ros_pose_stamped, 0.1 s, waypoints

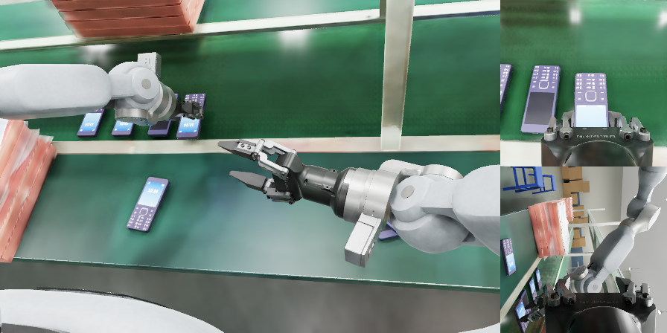R 360 -1 302, 28 96 1, 4 -2 100, 74. L 657 217 36, 48 2 -88, 3 -100 -1, 54. Camera -2 -214 863, 51 26 -82, 14 -97 -22
right_pose: {position: {x: 0.3596, y: -0.0008, z: 0.3018}, orientation: {x: 0.114, y: 0.694, z: 0.706, w: 0.084}}
right_gripper: {position: 0.0741}
left_pose: {position: {x: 0.6566, y: 0.2175, z: 0.0362}, orientation: {x: -0.969, y: -0.015, z: -0.247, w: 0.007}}
left_gripper: {position: 0.0541}

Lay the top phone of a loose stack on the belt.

right_pose: {position: {x: 0.3593, y: -0.0015, z: 0.3008}, orientation: {x: 0.117, y: 0.698, z: 0.701, w: 0.085}}
right_gripper: {position: 0.0746}
left_pose: {position: {x: 0.6864, y: 0.2082, z: 0.0353}, orientation: {x: -0.970, y: 0.001, z: -0.243, w: -0.002}}
left_gripper: {position: 0.0421}
